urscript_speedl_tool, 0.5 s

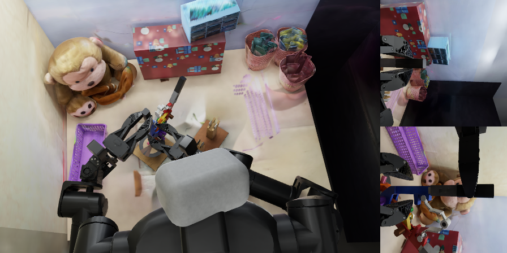R -151 1069 389, -76 25 61, 63 0 78, 41. L -158 946 397, 63 1 78, 78 1 -63, 20. Camera 1266, -2 93 35, 100 2 0

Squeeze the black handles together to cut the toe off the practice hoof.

speedl(in_tool([0.045, 0.075, -0.084, -0.01, -0.13, 0.23]), a=5) # right
rq_move(140) # right
speedl(in_tool([0.000, 0.000, 0.000, 0.00, 0.00, 0.00]), a=5) # left
rq_move(255) # left
